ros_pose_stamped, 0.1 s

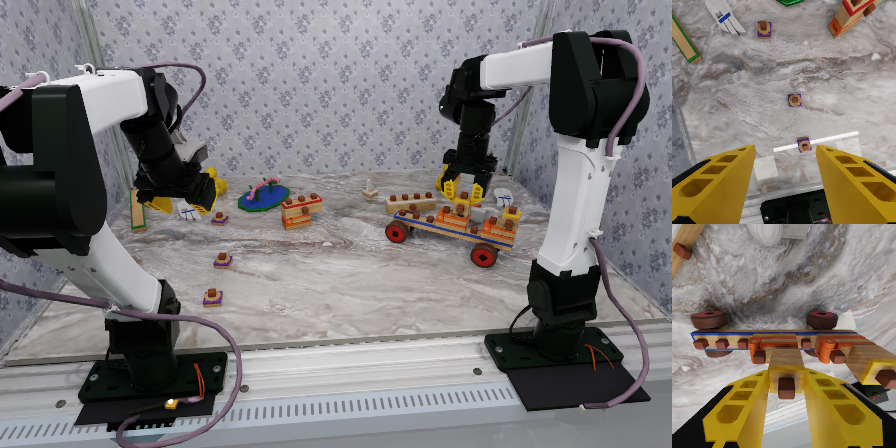R 297 -251 132, -2 0 -100, -56 -83 1, 31. L 235 289 166, 37 -8 -93, -22 -98 0, 60. Camera -441 78 510, 86 -8 -50, -9 -100 0
right_pose: {position: {x: 0.2973, y: -0.2507, z: 0.1316}, orientation: {x: 0.956, y: -0.294, z: -0.007, w: 0.002}}
right_gripper: {position: 0.0311}
left_pose: {position: {x: 0.2346, y: 0.2889, z: 0.1664}, orientation: {x: 0.976, y: -0.107, z: 0.190, w: 0.022}}
left_gripper: {position: 0.0601}

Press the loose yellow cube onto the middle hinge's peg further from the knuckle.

right_pose: {position: {x: 0.2975, y: -0.2505, z: 0.1278}, orientation: {x: 0.957, y: -0.290, z: -0.010, w: 0.006}}
right_gripper: {position: 0.0000}
left_gripper: {position: 0.0602}
